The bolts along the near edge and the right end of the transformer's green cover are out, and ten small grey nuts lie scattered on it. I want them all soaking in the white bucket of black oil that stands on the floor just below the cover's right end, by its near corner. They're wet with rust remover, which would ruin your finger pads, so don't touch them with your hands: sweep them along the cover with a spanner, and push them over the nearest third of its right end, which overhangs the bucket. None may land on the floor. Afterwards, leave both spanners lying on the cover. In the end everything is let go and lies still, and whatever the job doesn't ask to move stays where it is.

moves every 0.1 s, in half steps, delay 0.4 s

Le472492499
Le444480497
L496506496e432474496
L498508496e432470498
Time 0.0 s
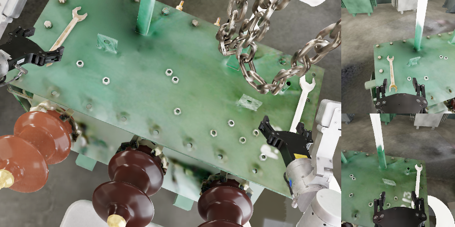C571 R595681306510560579599503485071e584669180 L466685349545559567584498445070e433676233

L498508496e434466500
L496508496e436462502
L496510496e438460504
L496510496e440456505
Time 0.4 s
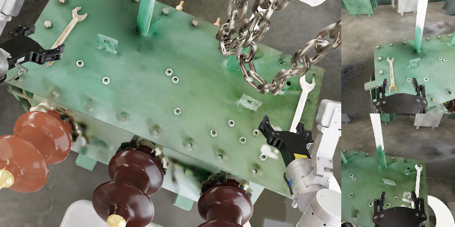C571 R595681306510560579599503485071e584669180 L466683350545558568584497446070e423672233

L498508496e454464505
L496508496
L498506496
L500506498
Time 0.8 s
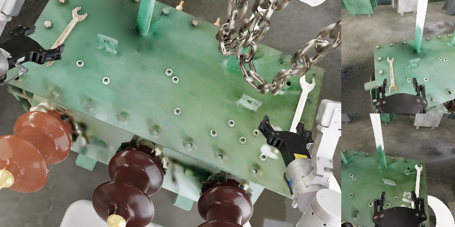C571 R595681306510560579599503485071e584669180 L466683350545558568584497446070e412666234

hold
hold
hold
hold
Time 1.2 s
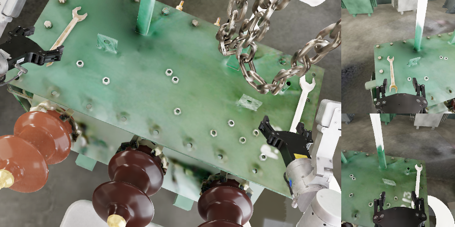C571 R595681306510560579599503485071e584669180 L466684349545559567584498446070e406661234

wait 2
R518518502486506504460 L498514506486498508460
R534536503470512507460 L496530514472496517460
R542532511468514509470 L501522526472496517468
R552532509466512503489e616448561 L503520530474494517486
R560538507462512503500e602446568 L503522528472494519495e465416603
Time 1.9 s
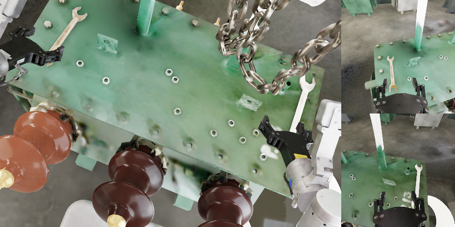C571 R596683305510562578599503485064e586669182 L466686349544562565584498446064e406661236

R566540506460514503500e578450576 L491528526473496523500
R548516509476510499500e553462551 L487514522484498516500e478426569
R536506513484508500500 L489508522488498514500e495442558
R530520505480508504500 L494516516482498514500
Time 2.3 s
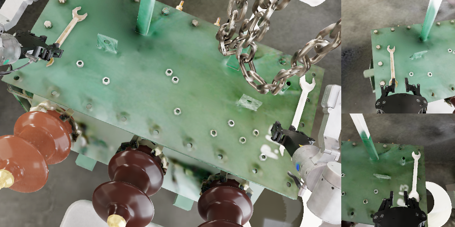C571 R601691306510579561597507476028e597665192 L466693352534579551586495450026e407657252

R530520507480508502500e531466541 L494512520482498512500
R516508508490504502500e537462523 L498500516492498506500
R526502505492504498500 L494500514496498508500
R520508502488506500500 L500508508490500506500e511468532
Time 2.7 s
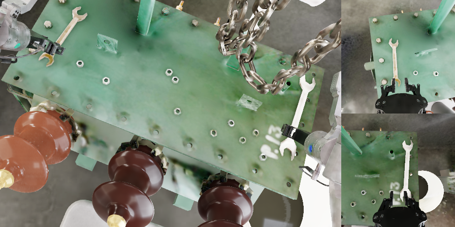C571 R609697306512590543595503468028e607658202 L465698355523589539588498452025e403643266

R516510504490504500500e525468521 L500506510492500506500e511466532
R510506508494502502500e530464517 L496500514496498506500
R522502501492504500500 L498502510494498506500
R518504504492504500500 L504504506492500504500e513476524
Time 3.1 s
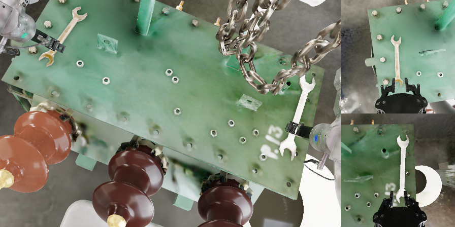C571 R613700307511594533593502464028e611653208 L464701356518594531589499454025e406637274

R512506504494504500500 L502502508494500504500
R506506504494502502500e522466515 L502500510
R502502502e522468509 L504498504
R518492502 L504498502e502488508
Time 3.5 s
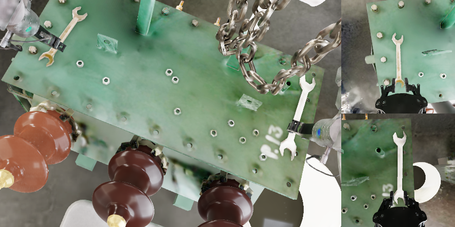C571 R615702307510596527592501461028e615648212 L464703358513596525589500455025e408632279

R506496502 L504498502e502488508
L500496502
L500496502
L502496502
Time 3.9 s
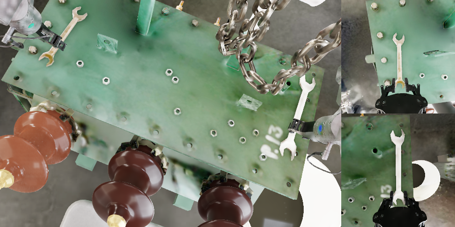C571 R616703307510597524592501460028e617644214 L464703359512596524589500455025e410630281

L502496502
hold
hold
hold
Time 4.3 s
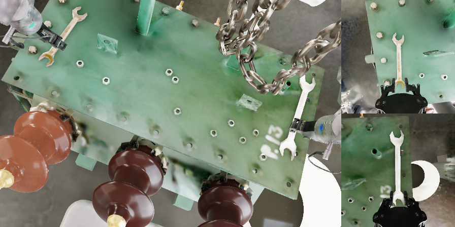C571 R616703307510597524592500460028e617644214 L464703359512596524589500455025e410629282

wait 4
R500518500 L500518500498500500500
R500532502 L500532500
R494538500 L500538498
R492528498e512482504 L500530496498502502500e502486508
R494522498e520472504 L500524496e502480508
R512512500 L496514502
R508510502 L496514502
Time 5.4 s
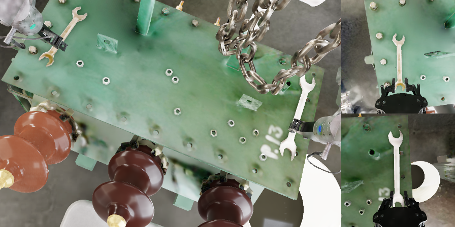C571 R617706308511596524592500460028e617645214 L464705360512596524589500455025e411629282

R500514500 L498514500
R496512498e512480504 L500514498
R494514498e514476506 L500516498e500484506
R508508502 L500516498e502482508
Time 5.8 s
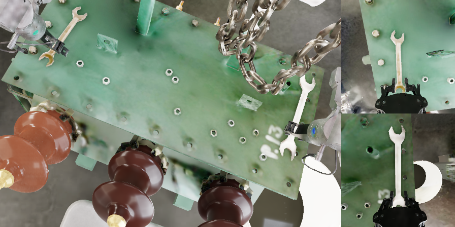C571 R617711308510597524592500460028e619642214 L464710359512597523589500454025e411627284

R506506502 L494508502
L496502502
hold
hold
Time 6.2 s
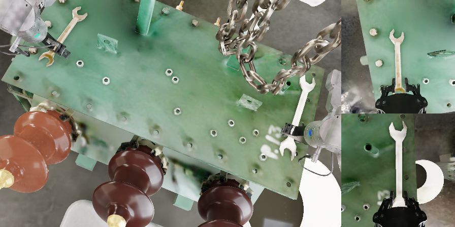C571 R616714308510597524592501460028e620640215 L465713359512597523589500454025e412627284

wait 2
R498502500500500500473 L498502500500500500475
R498500500500500500473 L500500500500500500475
R498490500500500500485 L500490500500500500486
R498478500500500500486 L500478500500500500486
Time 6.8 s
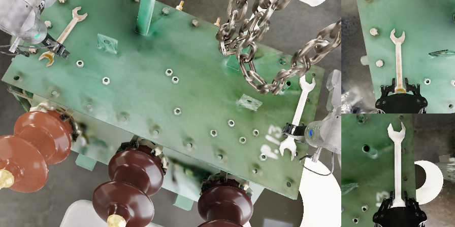C571 R617714308510597524592500460028e620639215 L464714359512597523589500454025e412626285

R488472492500506500486e516476496 L506472486502494498486e484478494
R480470484502510498490e518474492 L511472472502488498490e478478491
R467478471502510496490 L507486466500490502490
R453488461500512500490 L509494470502492500490
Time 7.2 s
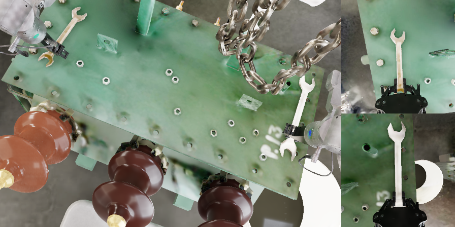C571 R616714307510597523592500460016e621639215 L464713359511597522589500454015e412625285

R457500463500508502490 L507500476500494500490
R459500463 L507502474500494500490
R453498455500502498490e512486482 L509500474500492498490
R447500455e512482488 L509500472498492498490
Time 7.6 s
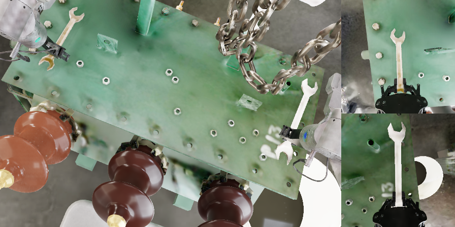C571 R610709303512597523588500452016e623636212 L465709354510597524592500461015e408622283

R449496459500502498490 L505500474500492500490
R447494461 L507500472500492500490
R441498459 L507502472500492500490
R441500463500502502490e502494504 L507502474500492500490
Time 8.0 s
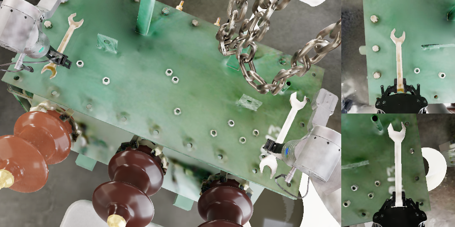C571 R600710294513597522586500449016e624636208 L466709348509597524594500467015e406622281

R437500466e507478522 L507502470500492500490
R441494473500502498490 L507502472500494500490
R440490483502498498490 L509502470498494500490
R432490490502492500490 L507502470498492500490
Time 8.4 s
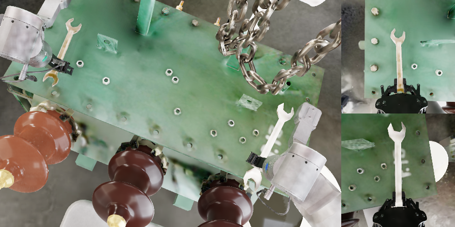C571 R589710286514597522585500447016e625636207 L468709344507596525596500473015e405622280

R434492492502492500490 L507502472500492500490
R438490500502482500490 L507502470500490500490
R444490505502472500490 L509502466498490500490
R458494505502478500490e493486532 L507502474498494500490
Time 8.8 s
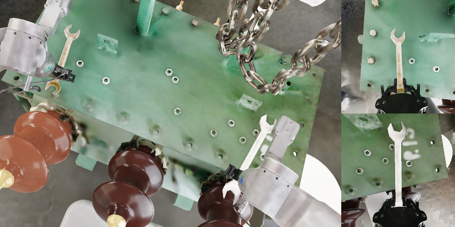C571 R578710280514597521584500445016e625632212 L469709339505596526598500478015e404622279

R468496503502478500490e497478530 L507502474500494500490
R476492509502474498490 L507502470500492500490
R482494506502478500490 L507504472498494498490
R482496504502476500490 L504508482498496500490
